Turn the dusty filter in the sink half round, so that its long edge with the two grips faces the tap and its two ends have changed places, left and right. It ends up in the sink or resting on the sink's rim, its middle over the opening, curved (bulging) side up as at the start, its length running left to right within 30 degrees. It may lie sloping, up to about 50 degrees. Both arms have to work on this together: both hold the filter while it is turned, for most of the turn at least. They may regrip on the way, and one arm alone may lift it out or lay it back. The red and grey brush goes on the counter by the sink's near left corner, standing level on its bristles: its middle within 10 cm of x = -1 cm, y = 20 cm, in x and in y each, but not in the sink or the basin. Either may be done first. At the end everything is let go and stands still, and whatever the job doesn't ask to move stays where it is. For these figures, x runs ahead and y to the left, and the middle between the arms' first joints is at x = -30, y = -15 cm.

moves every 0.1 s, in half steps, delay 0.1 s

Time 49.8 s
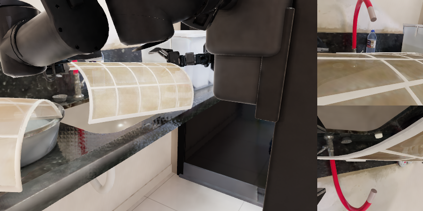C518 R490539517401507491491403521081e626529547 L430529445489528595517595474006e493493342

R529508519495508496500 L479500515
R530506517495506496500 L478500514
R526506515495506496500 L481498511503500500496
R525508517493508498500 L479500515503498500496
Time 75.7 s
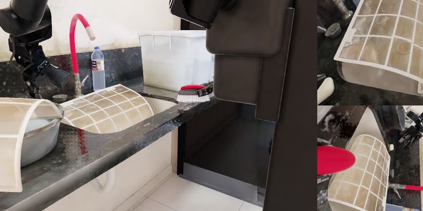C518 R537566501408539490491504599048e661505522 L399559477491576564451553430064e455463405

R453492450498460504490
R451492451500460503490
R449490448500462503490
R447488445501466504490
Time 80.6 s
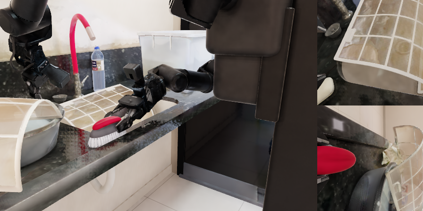C518 R465573428445536425419500559048e566549516 L399559477491576564451553430064e455463405

R500500500500500500522
R500500500500500500519
R500500500500500500506
hold
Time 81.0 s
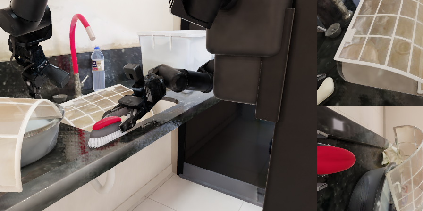C518 R465573428445536425419500559069e566549516 L399559477491576564451553430064e455463405

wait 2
R505490506
R510480513
R514460522
R517446530
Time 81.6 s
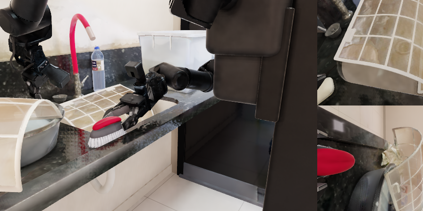C518 R467571429446537424419501558069e567549518 L399559477491576564451553430064e455463405

R519424536e502486546
R523410541e497482550
R511438529
R501474512
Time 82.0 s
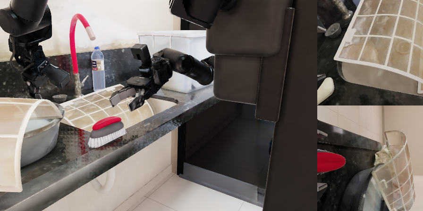C518 R471555435445536424419500559069e567547525 L399559477491576564451553430064e455463405

hold
hold
hold
hold
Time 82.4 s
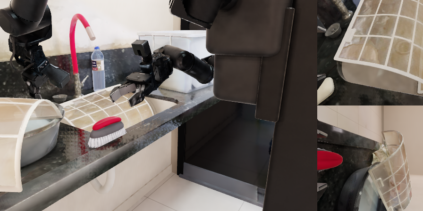C518 R471556436445536424419500559069e567547526 L399559477491576564451553430064e455463405

hold
hold
hold
hold
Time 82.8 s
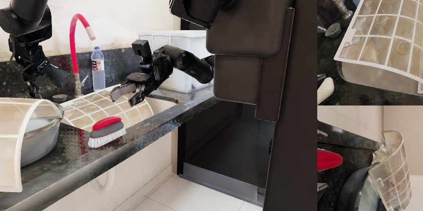C518 R471555436445536424419500559069e567547526 L399559477491576564451553430064e455463405

hold
hold
hold
hold
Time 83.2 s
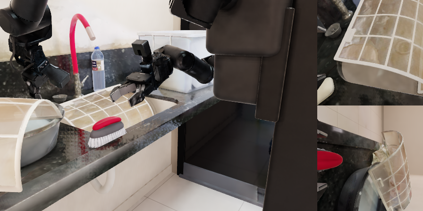C518 R471555436445536424419500559069e567547526 L399559477491576564451553430064e455463405

done
